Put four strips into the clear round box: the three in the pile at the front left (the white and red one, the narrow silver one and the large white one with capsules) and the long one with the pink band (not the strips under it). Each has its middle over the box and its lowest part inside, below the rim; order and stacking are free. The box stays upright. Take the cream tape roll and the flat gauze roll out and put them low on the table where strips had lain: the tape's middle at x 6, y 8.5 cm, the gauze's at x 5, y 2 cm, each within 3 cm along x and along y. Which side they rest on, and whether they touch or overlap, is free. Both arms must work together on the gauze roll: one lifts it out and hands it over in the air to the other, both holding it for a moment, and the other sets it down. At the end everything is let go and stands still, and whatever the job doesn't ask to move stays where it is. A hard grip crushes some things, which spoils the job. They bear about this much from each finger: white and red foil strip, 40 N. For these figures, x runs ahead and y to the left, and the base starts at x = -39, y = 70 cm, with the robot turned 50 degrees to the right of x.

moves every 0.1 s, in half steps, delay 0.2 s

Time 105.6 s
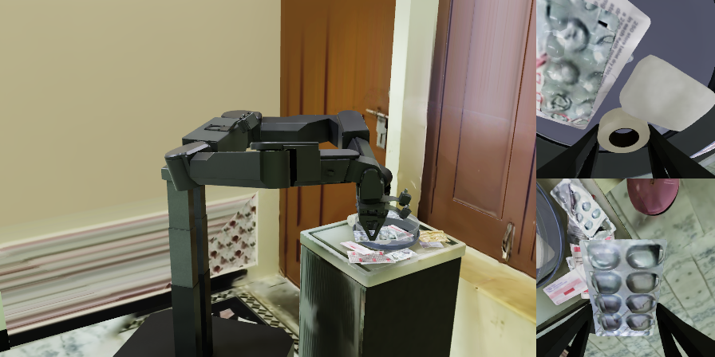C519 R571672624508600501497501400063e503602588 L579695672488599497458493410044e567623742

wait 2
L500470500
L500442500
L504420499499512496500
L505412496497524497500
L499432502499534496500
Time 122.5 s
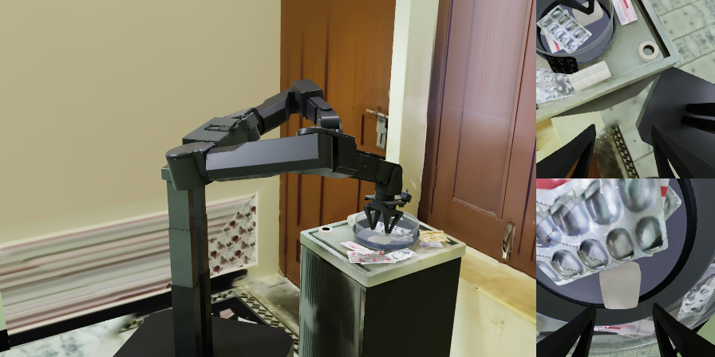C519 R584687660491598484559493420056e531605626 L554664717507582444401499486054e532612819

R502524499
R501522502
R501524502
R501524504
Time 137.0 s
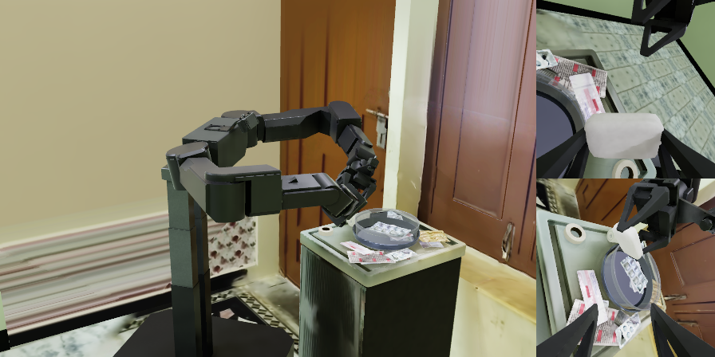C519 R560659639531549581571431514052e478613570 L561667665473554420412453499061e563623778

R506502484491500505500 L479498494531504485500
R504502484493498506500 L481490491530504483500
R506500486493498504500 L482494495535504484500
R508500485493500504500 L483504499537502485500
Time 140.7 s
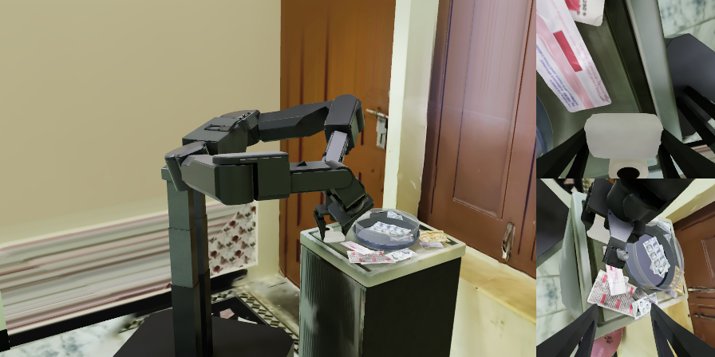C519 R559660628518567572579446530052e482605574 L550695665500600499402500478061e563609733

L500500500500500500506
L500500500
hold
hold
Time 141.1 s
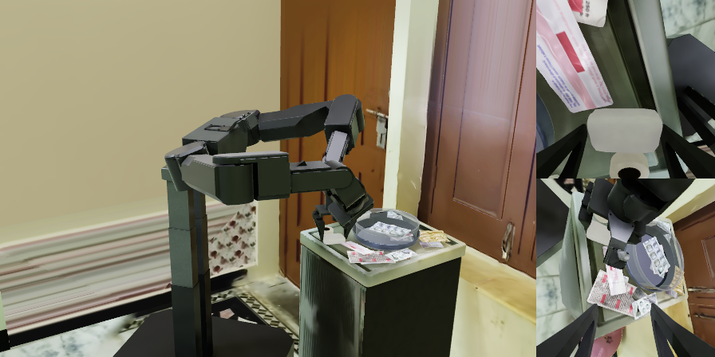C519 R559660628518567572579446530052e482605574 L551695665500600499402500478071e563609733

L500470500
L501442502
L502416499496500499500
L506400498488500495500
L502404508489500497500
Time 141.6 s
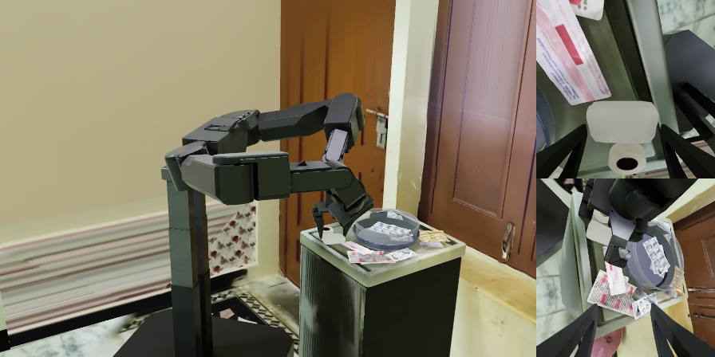C519 R559660628518567572579446530052e482605574 L550691666499600501403499478071e562607733

L497436509493502498500
L492450529491502497500
L485456555489502497500
L482448572487502498500
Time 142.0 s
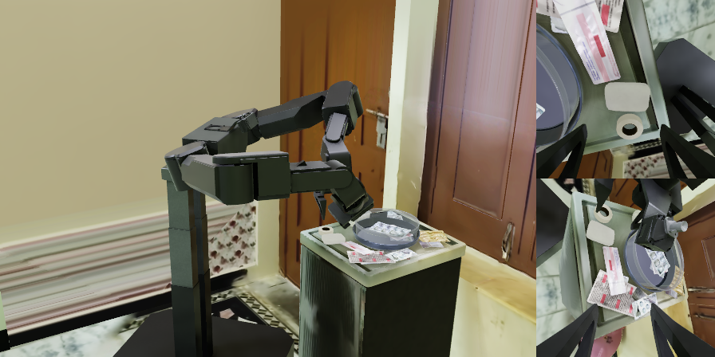C519 R559660628518567572579446530052e482605574 L551678667501600496403500477071e560599740

L487460546491502498500
R503506503495500504500 L480474546491504498500e496498564
R508512506490500507500 L478482559491504498500
R511512509487498506500 L479482569489502499500
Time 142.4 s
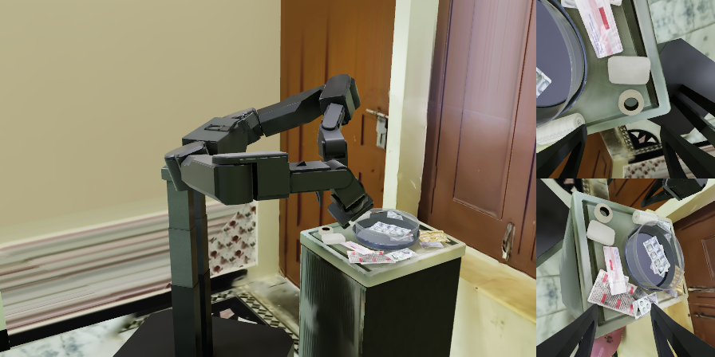C519 R559661628518568571579447530052e482605575 L550672676502599490403500477071e560596754

R517516514482498510500 L481486568491500498500
R520524517475498514500 L480482565491504497500
R526528524471496515500 L482478564490504495500
R526528524472498517500 L485480561490502495500
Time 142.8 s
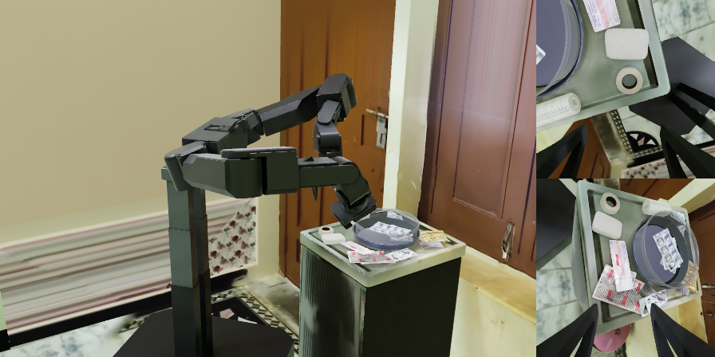C519 R561664629513577563582456536052e488602579 L547671688502599485403498477071e559597767

R527528521472498517500 L481482554493502496500e479512575
R527528519473498514500 L482484551493502498500e478514571
R520516511483500507500 L486486529493502498500
R515516508486500508500 L490494528
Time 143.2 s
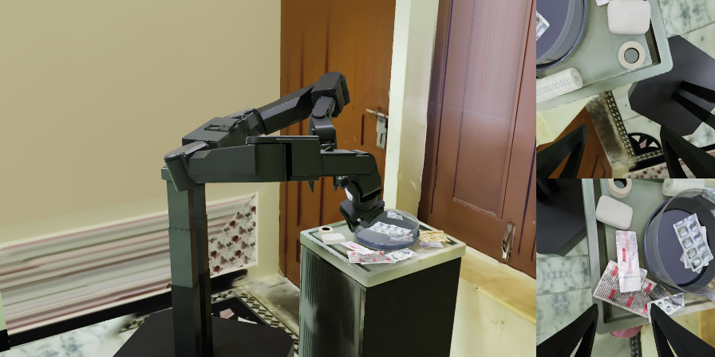C519 R565670634502589546585475546052e501598589 L545668699504598480403499478071e555598781

R512518507483502511500 L487492527497504497500
R519522513482500509500 L490490530
R511514516491498505500 L494490521
R507512504493500504500 L494488514495502497500
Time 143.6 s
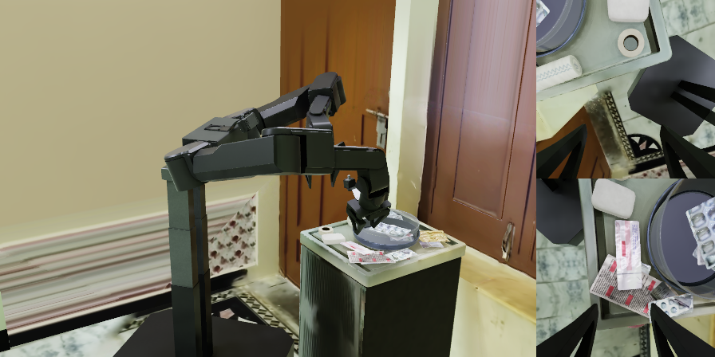C519 R569673636496594534586487548052e510596598 L543668704504597478403499477071e552600788

R504514501492500507500 L494488514
R509518504490500507500 L495488518
R508520512490498507500 L494488516
R507520510490500507500 L494488516496500495500
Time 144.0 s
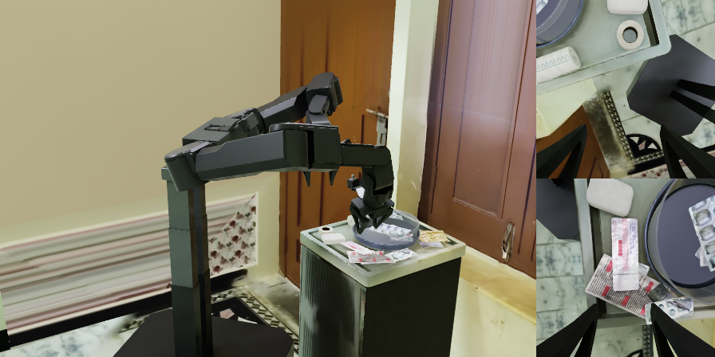C519 R571674637493596528587492550052e514595603 L543668707503597476403498477071e550601793

R506520505492500507500 L494488516
R502514501 L495490512
R500512500 L497490505
R498510499 L497492505
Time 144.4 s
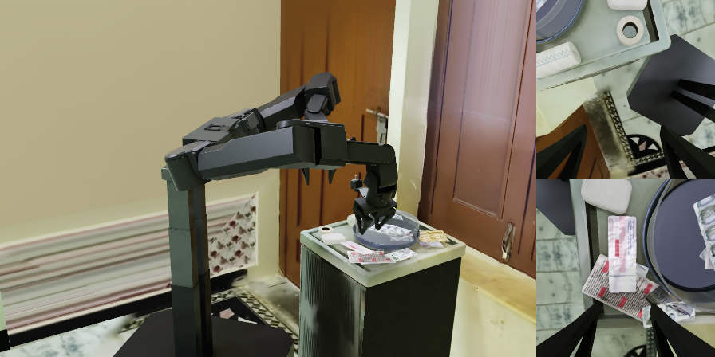C519 R573676639489597521586498551052e518595609 L542667709504597475403498477071e549601795

R498510499 L497492505
R496510499 L497492505
R496510499 L499492502
R498508499 L498496501
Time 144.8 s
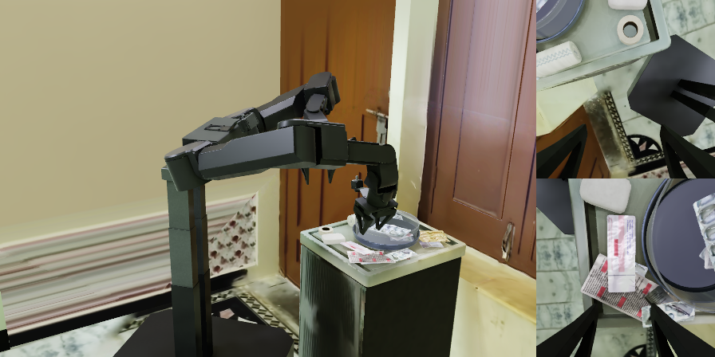C519 R573676639489597521586499551052e518596609 L542667709505597475403499477071e548601796

R498504499
hold
hold
hold
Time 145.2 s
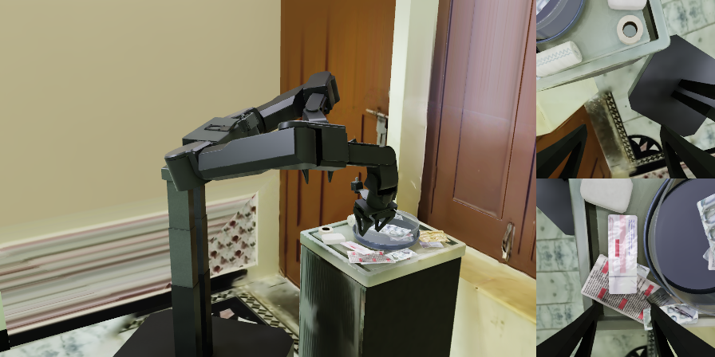C519 R573677639489597521586499551052e519597609 L542667710505597475403500478071e548601797

R498522499
R496540499
R492552502
R495544497
R497526497
R498520499
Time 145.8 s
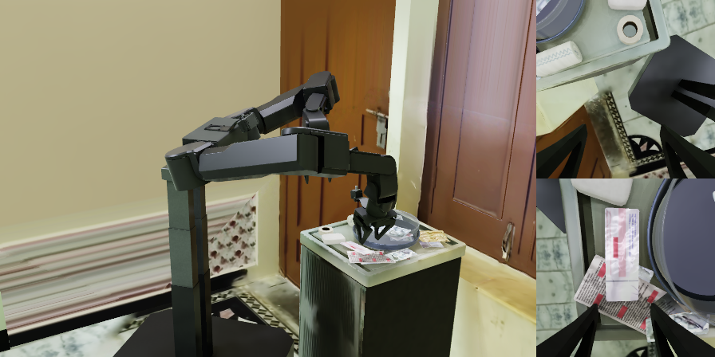C519 R573684639489597520586500551052e520600609 L542667710505597475403500478071e548601797

R498520499
R498520499e500522487
R497518497e500522487
R499514502
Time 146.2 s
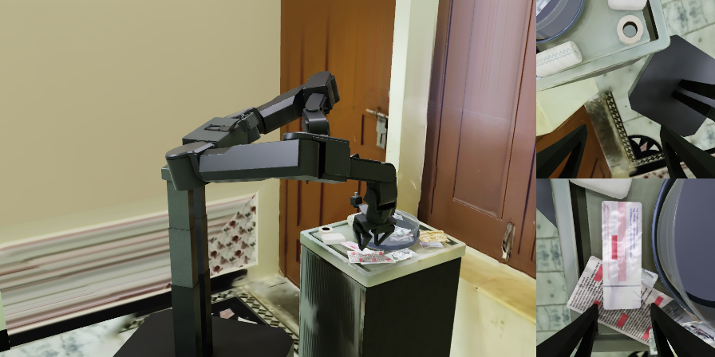C519 R572689638488597520586500551052e521603608 L542667710505597475403500478071e548601797

R502504506
R502504506
R502510506
R501508504
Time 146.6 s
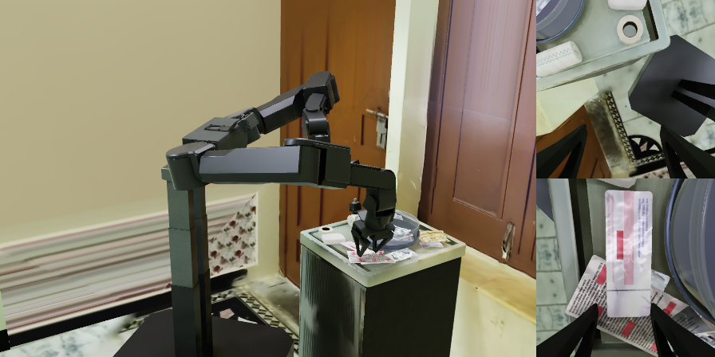C519 R572692637487597519586502550052e522606607 L542667710505597475403500478071e548601797

R501502504
R499502504
R499502504
R499502504
R499502504
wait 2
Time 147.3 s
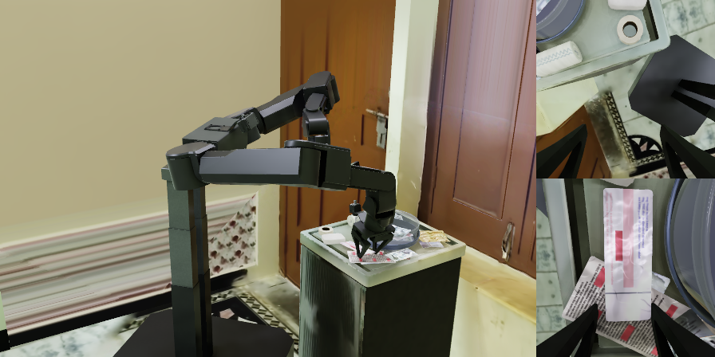C519 R572694638488597520586501550052e522607607 L542667710505597475403500478071e548601797

hold
R501500502501500502495
R500500500501500502495
R500502500500500500492
R499500498500500500492
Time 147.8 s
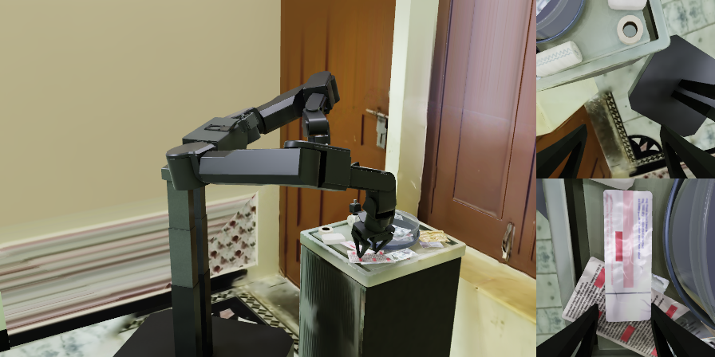C519 R572694638487597521586500550049e522607606 L542667710505597475403500478071e548601797

R498500501500500500492
R498500501500500500492
R500500500500500500492
R500500500500500500495
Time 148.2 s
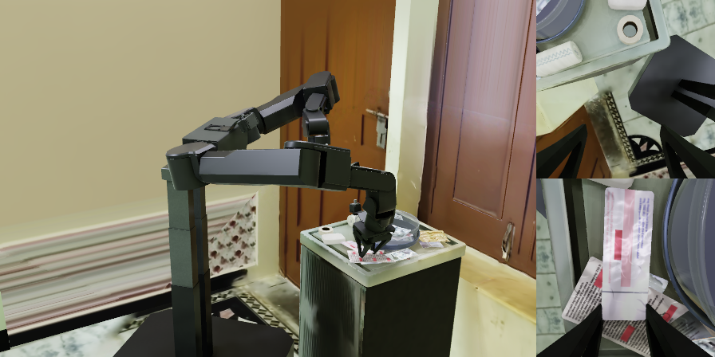C519 R572694638488597521586500550040e522607606 L542667710505597475403500478071e548601797

R500500500500500500495
R500500500500500500506
hold
hold
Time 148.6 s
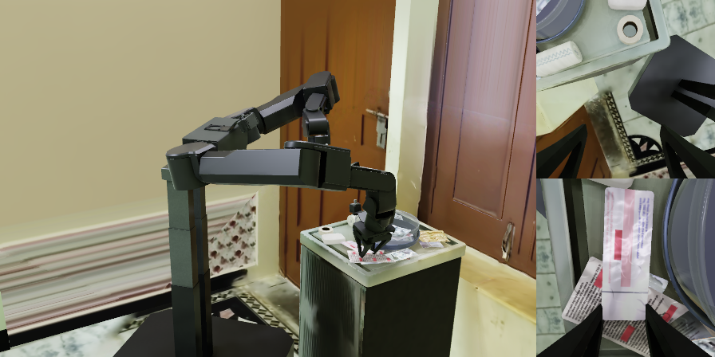C519 R572694638488597521586500550039e522607606 L542667710505597475403500478071e548601797

hold
R500472500
R500444500
R506420498499512498500
R512402497500524492500
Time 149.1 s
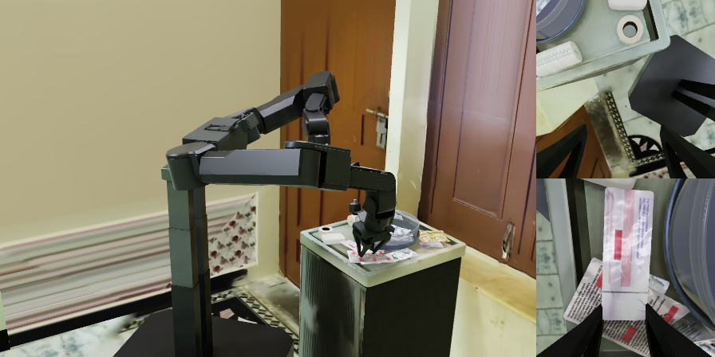C519 R571693639486597521586502550039e521606606 L542667710505597475403500478071e548601797

R518410497502532491500
R519418486500538492500
R525436484495538491500
R522450489494538493500
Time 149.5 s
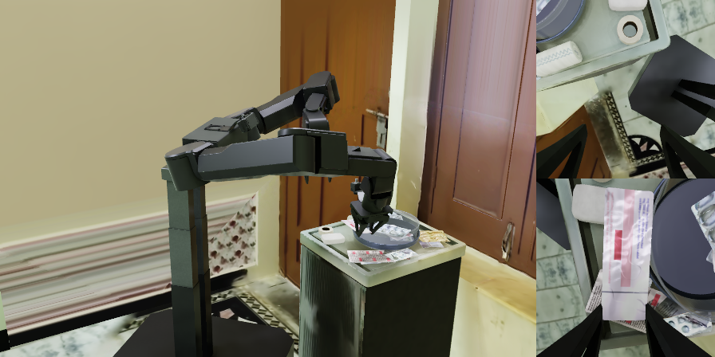C519 R570678642490596527593500536039e518598607 L542667710505597475403500478071e548601797

R524464505494538495500e493462527
R530474516493536496500e498476521
R534488532501536496500
R535500535497534497500
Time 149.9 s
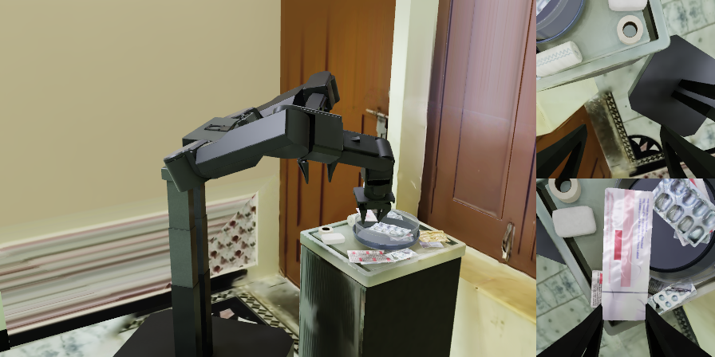C519 R574670643500596528600498507039e515588612 L542667710505597475403500478071e548601797

R532502545497532497500
R530504552499532498500e511508509
R522510552500530500500e511514503
R522516560506530498500
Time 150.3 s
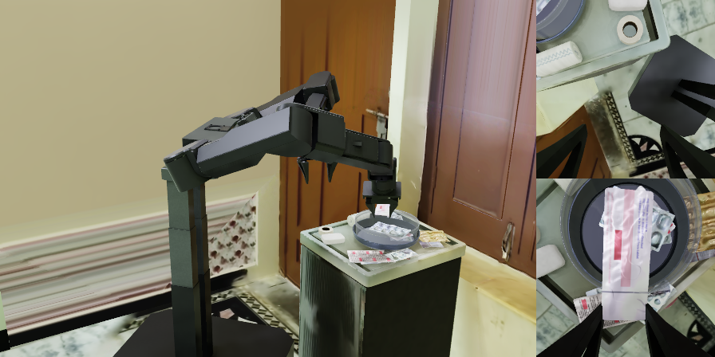C519 R583669650512596527597494478039e517589615 L542667710505597475403500478071e548601797

R515528552504522499500
R510538547500512500500e520540496
R500550529e517558474
R493546525507498502500
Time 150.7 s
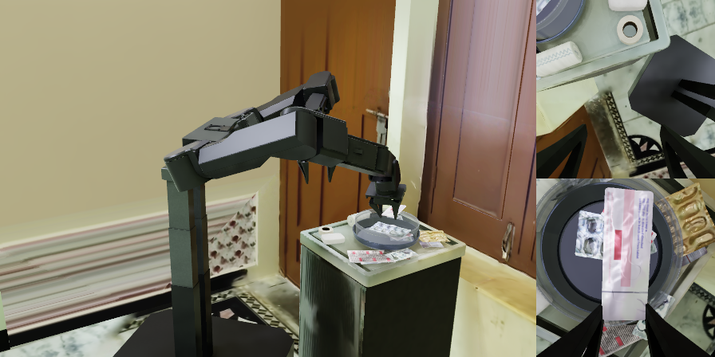C519 R589674657519595524590493457039e520592616 L542667710505597475402500478071e548601797

R497528503
R504512501e500536471
R502510501e499542467
R498514507506502500500
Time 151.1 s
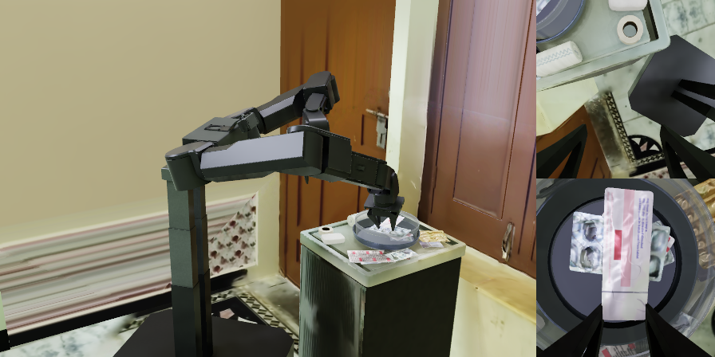C519 R589684661517596524590494457039e524602613 L542667710505597475403500478071e548601797

R501508502
Re497518484
R501500502e497522482
R498506507
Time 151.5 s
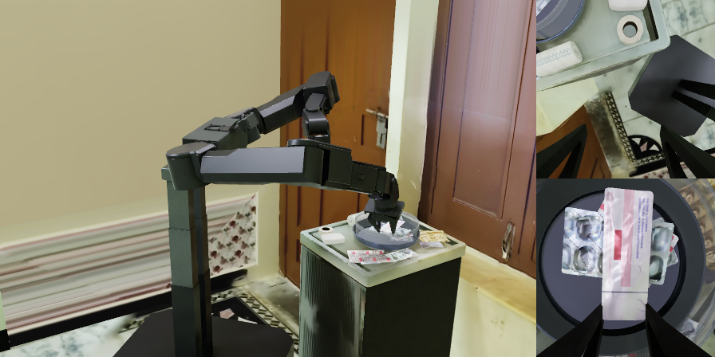C519 R589687661517596524590495456039e524608610 L542667710505597475403500478071e548601797

R500508500
R501500502
hold
Re498508492
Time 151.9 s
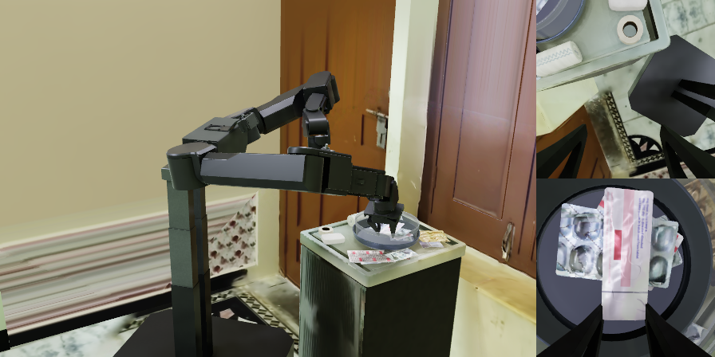C519 R589689661517595525590495456039e524611608 L542667710505597475403500478071e548601797

Re498508492
R499496502
R500494500
R500494500
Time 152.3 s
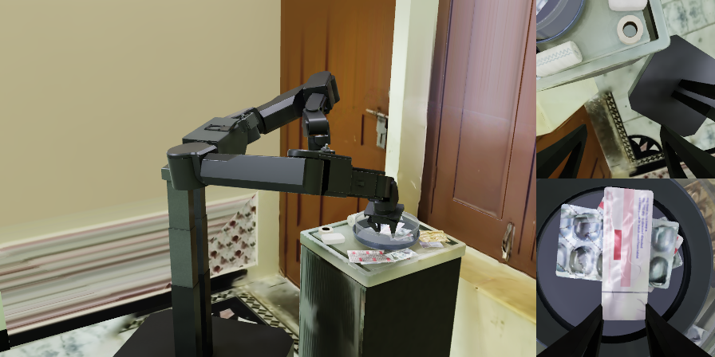C519 R589690661518595525590495456039e524613607 L542667710505597475403500478071e548601797

R500496500
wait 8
R500500500500500500514
R500500500500500500507
R500500500
hold
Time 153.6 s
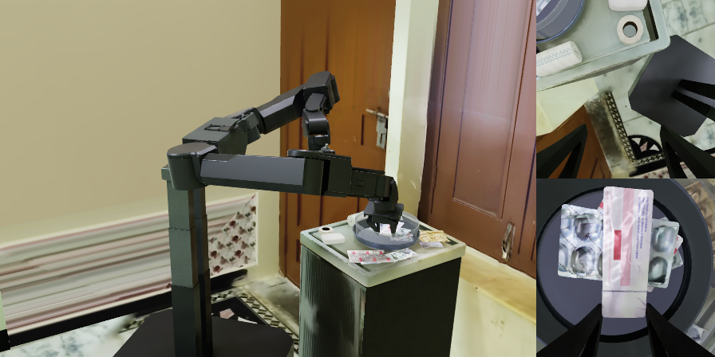C519 R589689661518595525590495457046e524613607 L542666710505597475403500478071e548601797

hold
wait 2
R500472500
R500442500502498499500
R501402489506494498500
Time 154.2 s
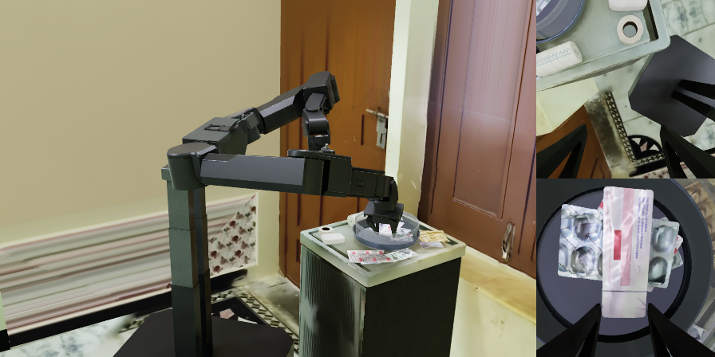C519 R589689661517595524590495456046e524612607 L542666710505597475403500478071e548601797

R501382475506492498500
R501392439506494498500e462470463
R502408414508496500500e459486454
R501420398511498501500
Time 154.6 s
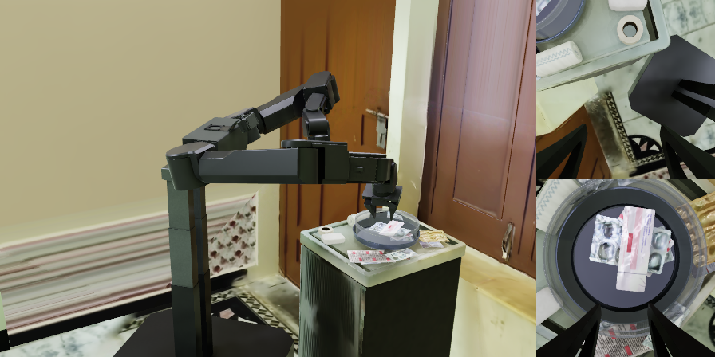C519 R585673659513595528593498464046e520605604 L542666710505597475403500478071e548601797

R502428393506498500500
R508448435505502496500
R516474468501508496500
R507496496
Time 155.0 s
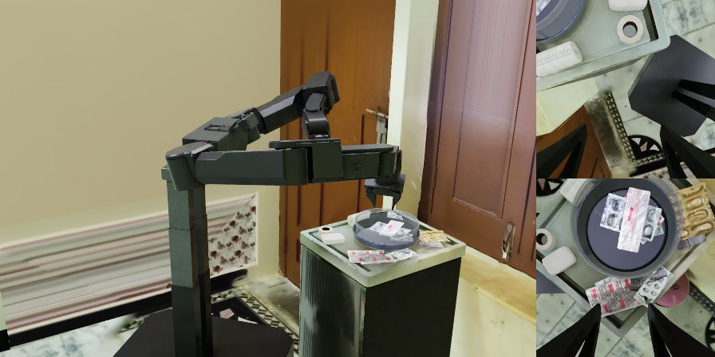C519 R583659643509594534596502470046e513603597 L542666710505597475403500478071e548601797

R506498500
R504500501
R504500501
R504500501
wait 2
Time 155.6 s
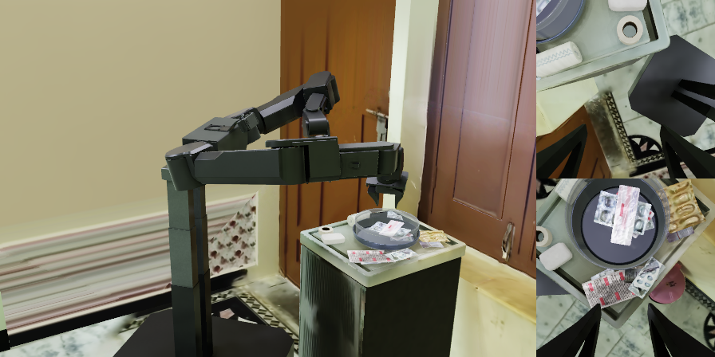C519 R584657640511594534595500468046e511602596 L542666710505597475402500478071e548601796

hold
hold
hold
hold
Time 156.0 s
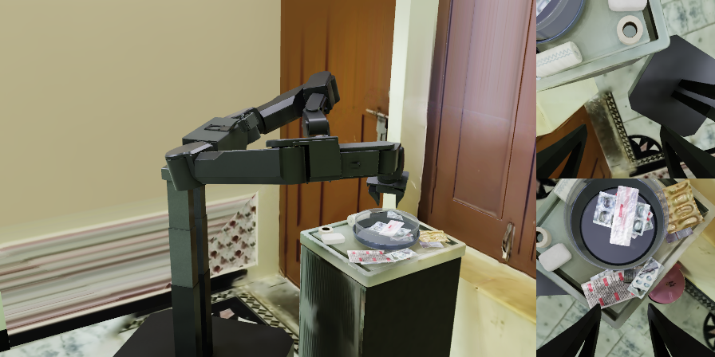C519 R584657640511594534595500468046e511602596 L542666710505597475402500478071e548601796

hold
hold
hold
hold
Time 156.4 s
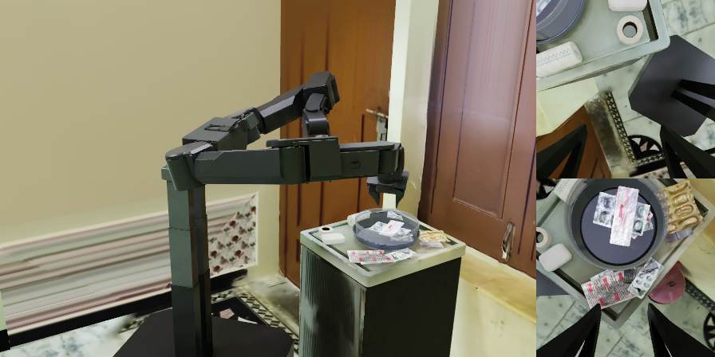C519 R584657640511594534595500468046e511602596 L542666710505597475402500478071e548601796

hold
hold
hold
hold
